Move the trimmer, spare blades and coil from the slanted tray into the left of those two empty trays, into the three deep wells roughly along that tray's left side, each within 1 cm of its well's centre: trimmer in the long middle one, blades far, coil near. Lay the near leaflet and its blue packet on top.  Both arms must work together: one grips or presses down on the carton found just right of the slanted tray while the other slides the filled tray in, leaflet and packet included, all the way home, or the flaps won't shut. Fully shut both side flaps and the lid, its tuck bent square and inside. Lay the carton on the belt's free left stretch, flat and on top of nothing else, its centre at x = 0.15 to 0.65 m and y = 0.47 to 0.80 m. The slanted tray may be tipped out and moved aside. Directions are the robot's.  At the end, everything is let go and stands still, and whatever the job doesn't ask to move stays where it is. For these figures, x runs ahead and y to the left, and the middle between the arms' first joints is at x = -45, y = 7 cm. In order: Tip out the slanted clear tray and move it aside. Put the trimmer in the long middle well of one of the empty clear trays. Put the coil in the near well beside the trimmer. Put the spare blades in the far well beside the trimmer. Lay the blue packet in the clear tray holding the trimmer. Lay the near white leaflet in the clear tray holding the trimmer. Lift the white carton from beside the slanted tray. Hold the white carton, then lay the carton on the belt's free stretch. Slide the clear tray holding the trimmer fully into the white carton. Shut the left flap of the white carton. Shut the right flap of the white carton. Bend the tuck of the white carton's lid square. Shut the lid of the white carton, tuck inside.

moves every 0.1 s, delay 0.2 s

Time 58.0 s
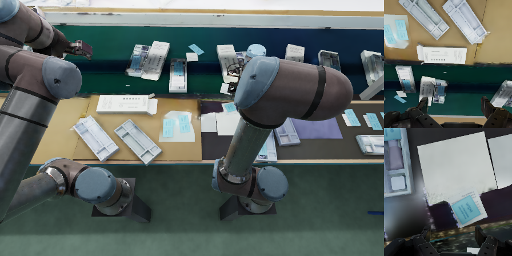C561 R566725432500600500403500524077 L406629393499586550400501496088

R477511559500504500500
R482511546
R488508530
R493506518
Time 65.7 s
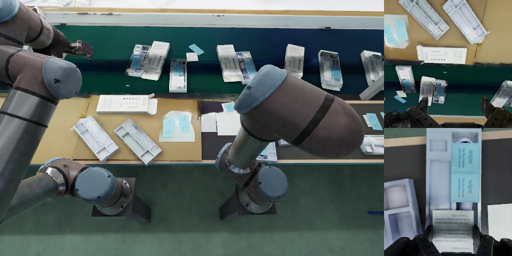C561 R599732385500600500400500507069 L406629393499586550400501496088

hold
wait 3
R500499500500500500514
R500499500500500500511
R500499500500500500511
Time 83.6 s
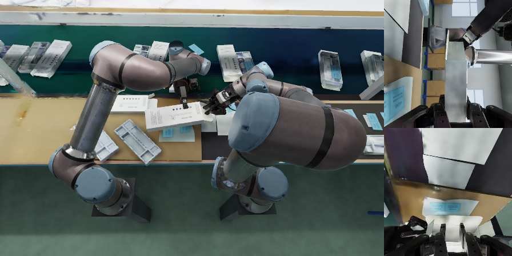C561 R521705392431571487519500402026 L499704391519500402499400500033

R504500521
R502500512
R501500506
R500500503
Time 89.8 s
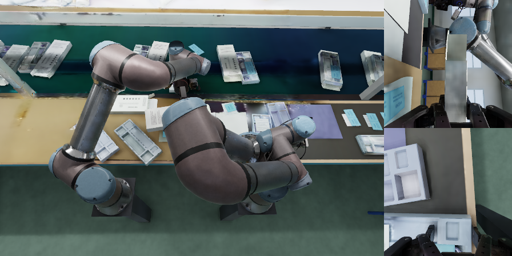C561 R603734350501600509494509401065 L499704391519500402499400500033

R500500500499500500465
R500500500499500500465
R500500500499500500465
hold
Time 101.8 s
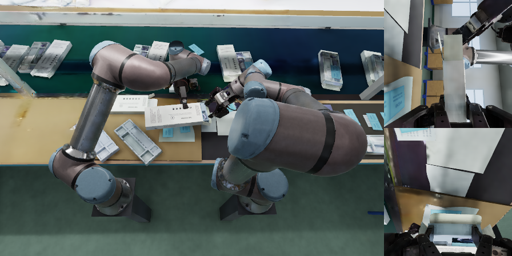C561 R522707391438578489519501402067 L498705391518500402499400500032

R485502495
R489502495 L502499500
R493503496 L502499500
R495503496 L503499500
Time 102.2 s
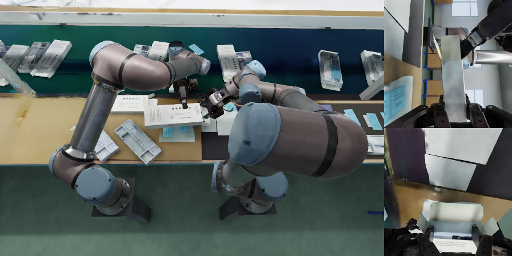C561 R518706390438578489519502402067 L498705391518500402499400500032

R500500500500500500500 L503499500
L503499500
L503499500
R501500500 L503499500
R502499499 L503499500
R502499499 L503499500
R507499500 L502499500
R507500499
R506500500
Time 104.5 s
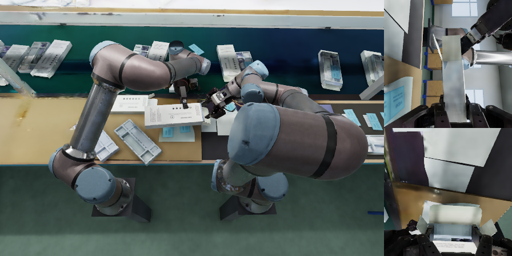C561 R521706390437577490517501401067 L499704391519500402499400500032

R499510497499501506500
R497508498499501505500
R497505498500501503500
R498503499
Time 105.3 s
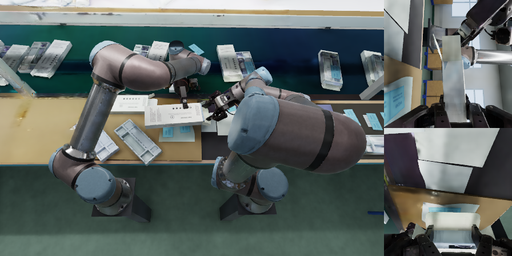C561 R522709389432573490514501401067 L499704391519500402499400500032

hold
hold
R495500499
R490500498499499500500
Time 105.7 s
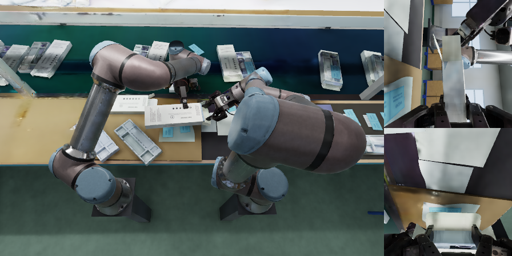C561 R522709389432573491514501401067 L499704391519500402499400500032

R487499498
R485499497
R485499498
R486499499
R489499499
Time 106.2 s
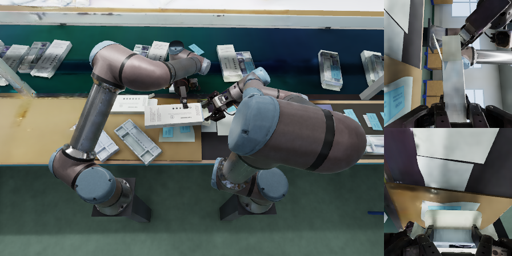C561 R519709388432572490515500401067 L499704391519500402499400500032

R493499499
R496499499
R497500499
hold
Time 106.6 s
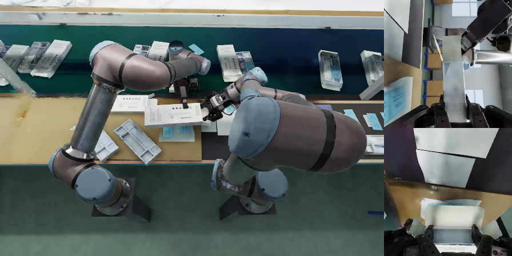C561 R516709388432573490515500401067 L499704391519500402499400500032

hold
hold
hold
hold
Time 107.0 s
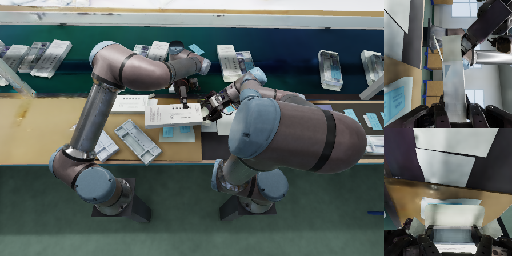C561 R516709388432573490515500401067 L499704391519500402499400500032

hold
R509493499500501502460
R518485498500502505460
R526475488500502508460
R532468479500502510490
R526469457500502508460
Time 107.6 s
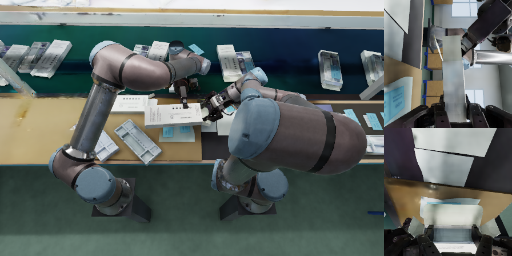C561 R518707387430571490514500401058 L499704391519500402499400500032

R519474437500501506460
R509487434500501504472
R503498438500500502473
R499516458500500501478
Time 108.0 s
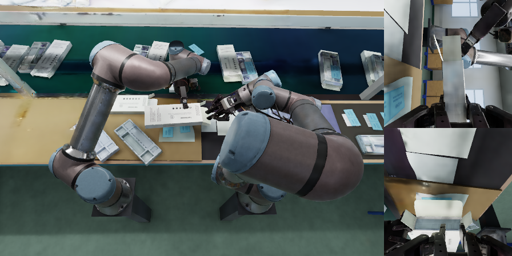C561 R525700375425566490513500401016 L499704391519500402499400500032

R497530476500500500490
R499530498
R502525515
R502516528
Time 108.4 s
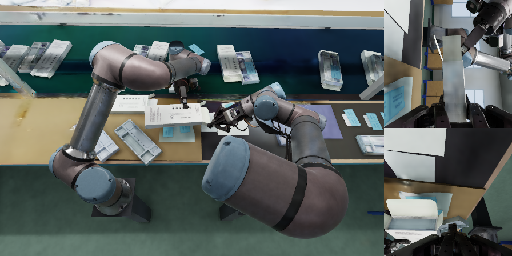C561 R524704367425565490513501401000 L499704391519500402499400500032

R501509536
R496504538
R490502536
R484500528
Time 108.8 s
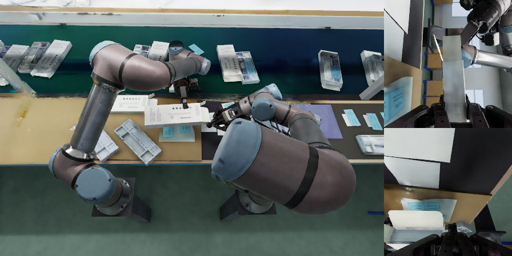C561 R524708374425566490513500401000 L499704391519500402499400500032

R480500520
R484499512
R488499507
R501494512
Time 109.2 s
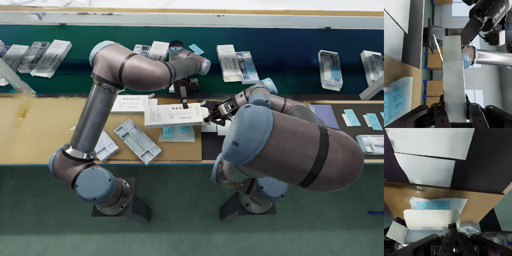C561 R520708380425566490513500401000 L499704391519500402499400500032

R513489518
R517479537
R519472552
R511472570
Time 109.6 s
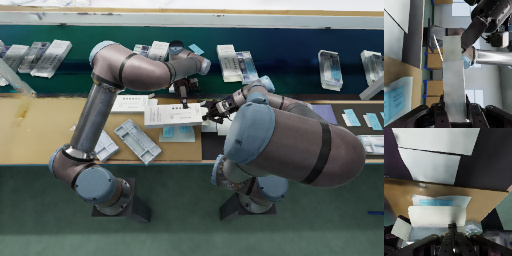C561 R520706383425566490513500401000 L498704391519500402499400500031

R501474583
R493485577
R489496568
R490514546
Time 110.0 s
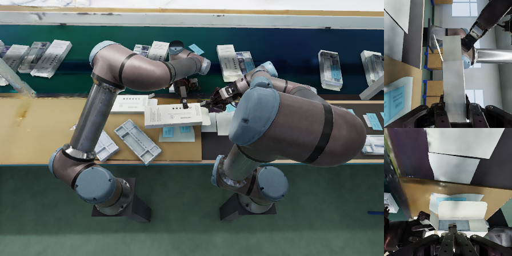C561 R522700399425566490513500401000 L499704391519500402499400500031

R493529527
R499529504
R505524488
R507516474
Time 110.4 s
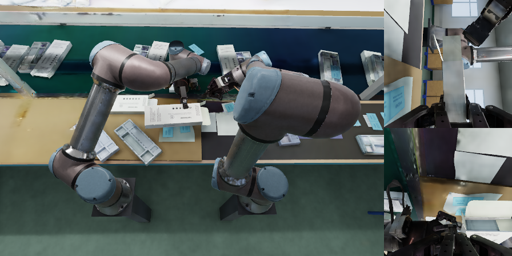C561 R519704409425566490513500401000 L499704391519500402499400500031

R509509467
R503505465
R497503465
R490501472
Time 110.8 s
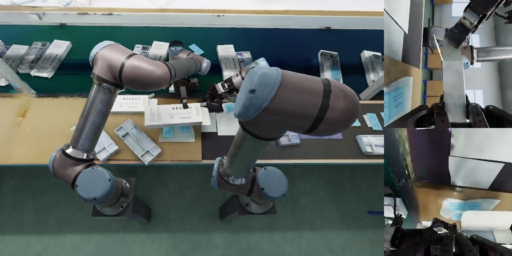C561 R520707403425566490513500401000 L499704391519500402499400500031

R485500478
R487499487
R489499492
R507497492
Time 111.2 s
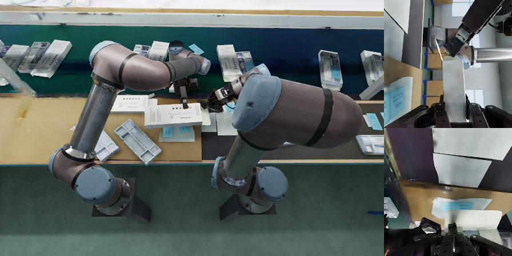C561 R517708396425566490513500401000 L499704391519500402499400500031

R524495491
R540497487
R553500485
R551515484
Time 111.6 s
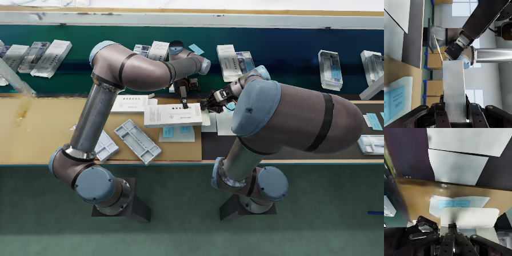C561 R520707395425566490513500401000 L498704391519500402499400500031

R546528484
R527537488
R509543491
R487537494
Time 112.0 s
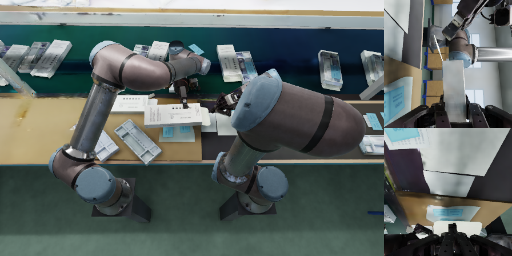C561 R531711391425566490513500401000 L499704391519500402499400500031

R470529495
R476507496
R488488498
R497477499
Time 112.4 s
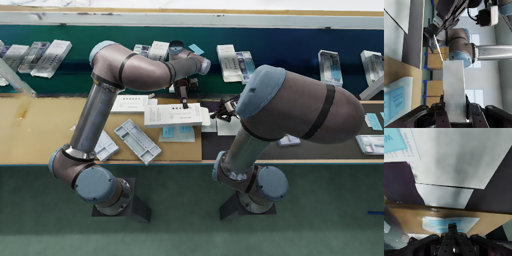C561 R528719390425566490513500401000 L499704391519500402499400500031

R502472500
R502472501
R501473501
R498475501
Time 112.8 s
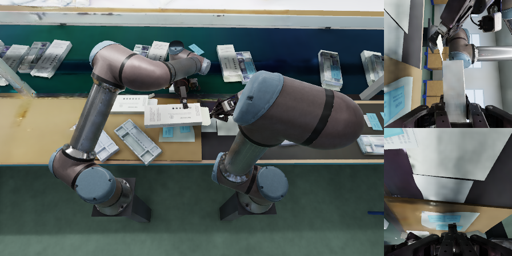C561 R527714389425565490513500401000 L499704391519500402499400500031

R496475500
R492478500
R489481500
R487484500
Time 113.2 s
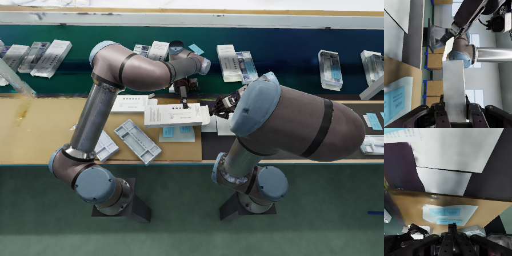C561 R526708389425566490513500401000 L499704391519500402499400500031

R486487500
R489490500
R493493500
R504490501502500488500
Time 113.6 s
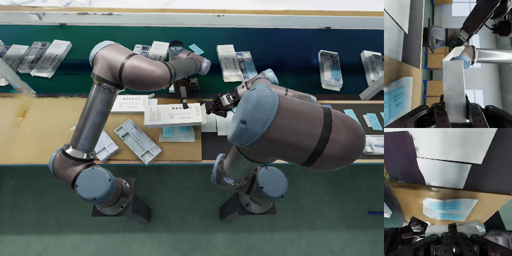C561 R523705389425566490513500401000 L499704391519500402499400500031

R514486502503500476500
R515481502504500467500
R513476502505501461500
R500479502505501465500
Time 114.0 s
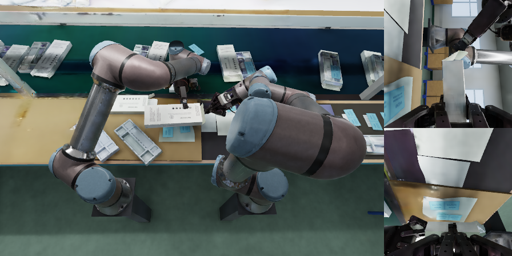C561 R523703388433574491514500401000 L499704391519500402499400500031

R487483501504501471500
R486488501503501480500
R488492501502501488500
R493495502502501493500
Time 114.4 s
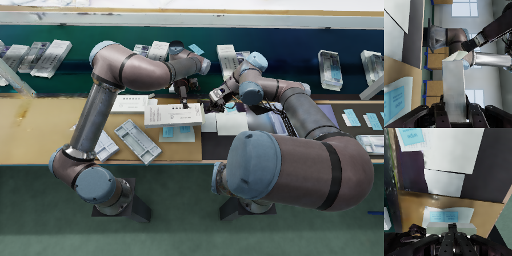C561 R523699388456590494514500401000 L499704391519500402499400500031

R497496502501500497500
R499497502
R500498502
hold
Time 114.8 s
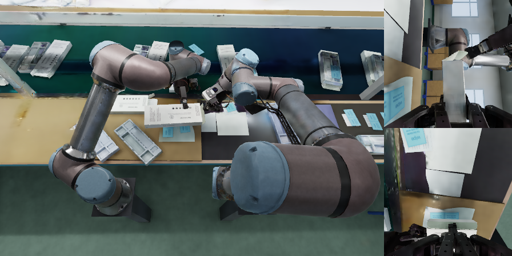C561 R521698388461592495513500401000 L499704391519500402499400500031

hold
hold
hold
hold
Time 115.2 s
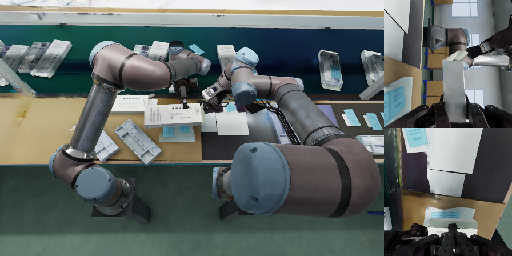C561 R521698389461592495514501401000 L499704391519500402499400500031

R498506498500501500500
R496511497
R494514497
R493517497
R494516498
R494514498
R496510499
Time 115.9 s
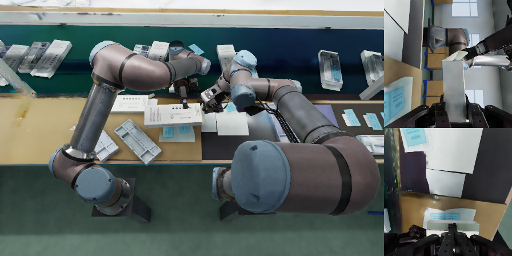C561 R520701388461592496513501401000 L499704391519500402499400500031

R497507499
R498504499
R498502499
R498502499
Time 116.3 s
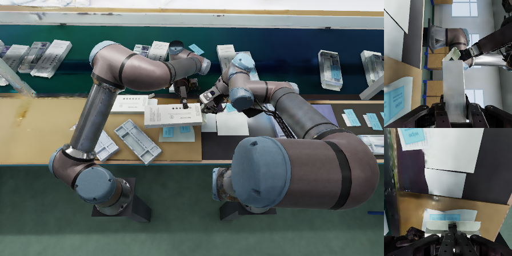C561 R519703388461592496513501401000 L499704391519500402499400500031

R498501499
hold
hold
hold
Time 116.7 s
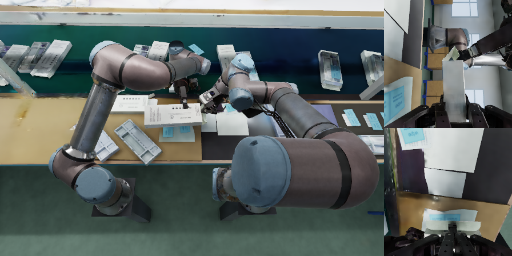C561 R519703388461592496513501401000 L499704391519500402499400500031

hold
hold
R502494500500501500538
R503489499500502501538
R513490500499501507538
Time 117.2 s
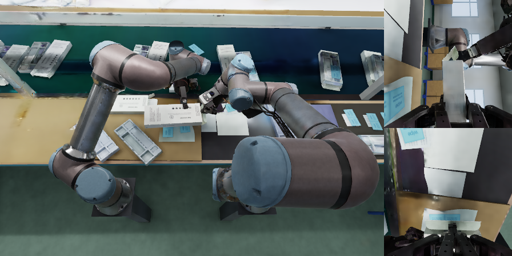C561 R519704388461592496512501401000 L499704391519500402499400500031

R524492502499501513538
R530502504499501521528
R533512504498500527514
R524524503498501529500
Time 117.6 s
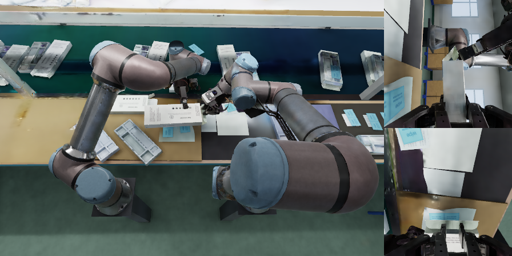C561 R523702388453588495512500401038 L499704391519500402499400500031

R514534502498501529500
R499525501499501522500
R487514500500501515500
R484504499500500508500
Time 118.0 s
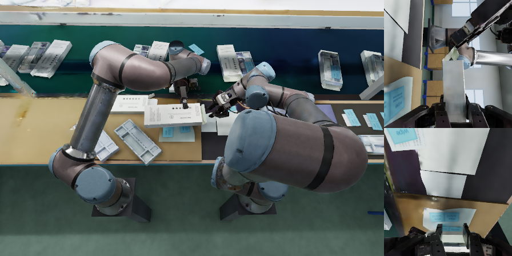C561 R527708389435576492512500401038 L499704391519500402499400500031

R485497499500500504500
R487495499
R489494499
R490494500
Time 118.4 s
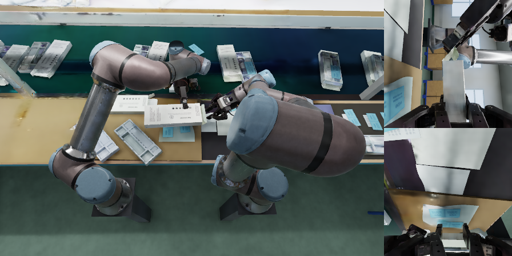C561 R523709388430571492511500401038 L499704391519500402499400500031

R491494500
R491495501
R492496501
R492497501
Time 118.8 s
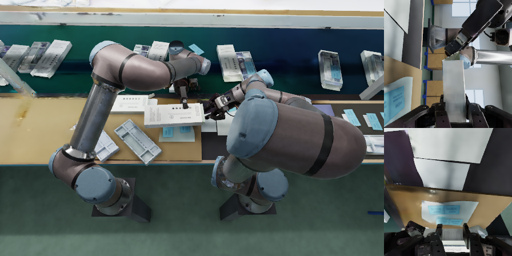C561 R520708387430571492511500401038 L499704391519500402499400500031

R493497501
R495498501
R497498501
hold
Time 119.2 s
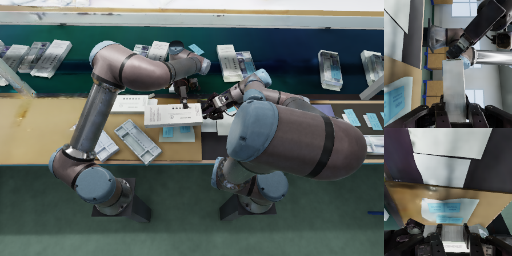C561 R518707387430571492511500401038 L499704391519500402499400500031

hold
hold
hold
R510495501501500500522
R519491502501500499522
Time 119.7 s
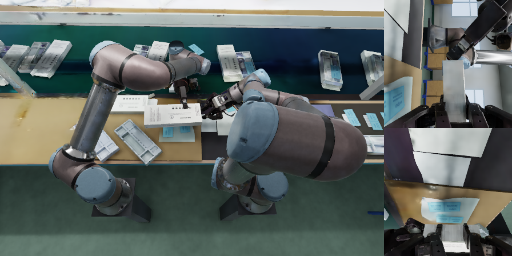C561 R518707387430571492511500401038 L498704391518500402499400500030

R533483500501500498522 L490501505501504499490
R545477498500500497522 L478502510501509499490
R552470494500500494513 L457503521503517498490
R556465491500500493500 L439505530504524497490
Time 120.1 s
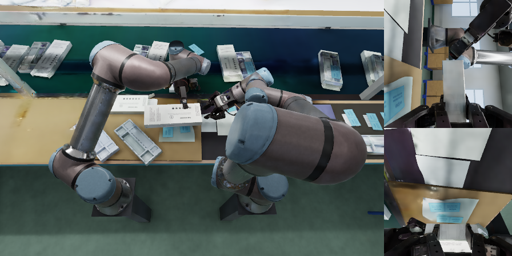C561 R523705388431572493511501401060 L498704392517500401499400500030

R554465489501500492500 L423506538505530496490
R551465487501500491500 L412506544506535496490
R542471489501500492500 L405507548506537495490
R534476490500500493500 L402507550506539495490
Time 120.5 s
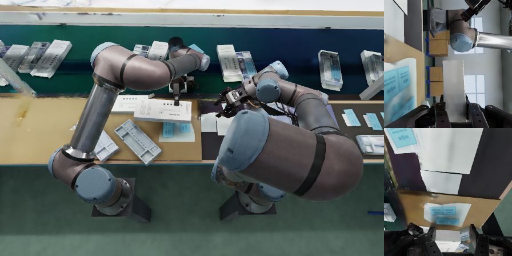C561 R535697386435576493511501401060 L483705398497503400496400497030

R523484493500500495500 L400507552507539495490
R515490496 L400507552507540495490
R509494498 L400508554507539495490
R505497499 L400507555507539494490
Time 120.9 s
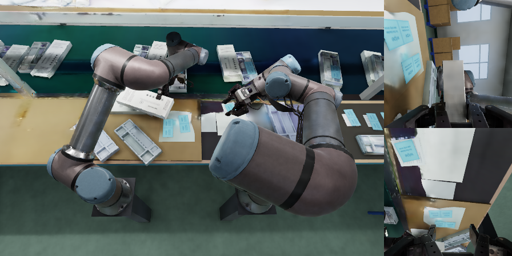C561 R543691384439579493512501401060 L458707409465510407490401493030

R504498499 L401506555506538494490
R503499499 L401507556506538493490
R502499500 L402507557505537493490
L403507558505537492490
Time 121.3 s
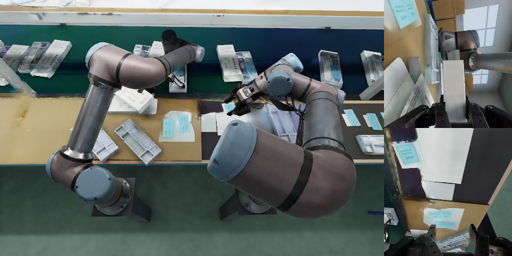C561 R544691384439579493512501401060 L434709421438517423483402492030

L404507559505536492490
L404507560505535492490
L405508560504534491490
L406508561504534491490
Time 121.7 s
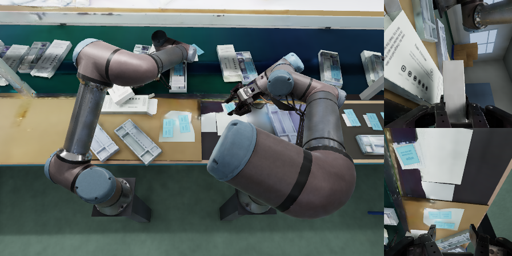C561 R544690384440579494512501401060 L407712436418526449473404495030

L407507560503533491490
L408507560503533491490
L414505556503530492490
L420504552502528493490
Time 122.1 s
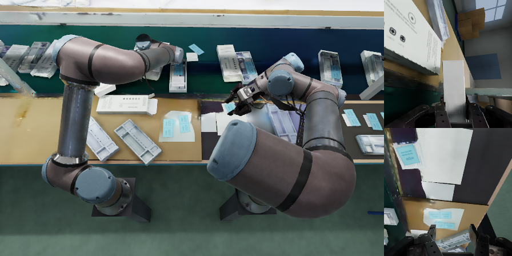C561 R544690384440579493512501401060 L387714448410534471465406500030

L434506542502522495490
L446508534502517496490
L459512525501512498490
L470516519501508499490
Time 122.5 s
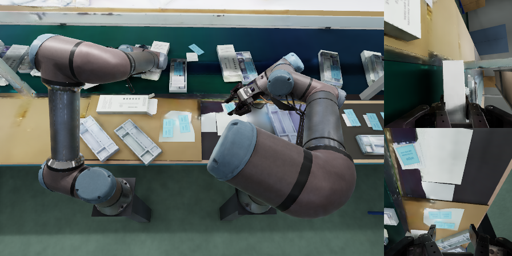C561 R544690384440579494512501401060 L369717459409540492460409506031

L478519514501505499490
L484523510
L489518506
L493512504
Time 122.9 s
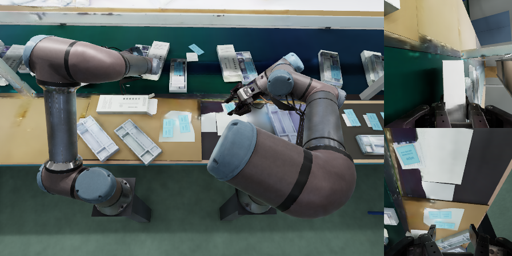C561 R544690384440579494512501401060 L362720464409541498459409508031

L496507502
L498504501
L499502500
hold
